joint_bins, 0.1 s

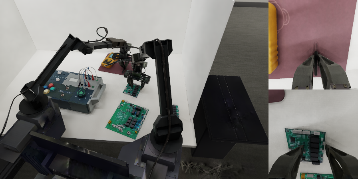R joints 30 38 6 -2 45 37, 384 -67 21, 1 1 -100, -9 -100 -1, 49. L joints -24 60 -39 4 62 -27, 550 65 16, 14 1 -99, 0 -100 -1, 6. Camera -368 -282 819, 66 20 -72, 29 -96 0

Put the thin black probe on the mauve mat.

128 128 128 128 128 128 189 128 129 127 129 129 127 0
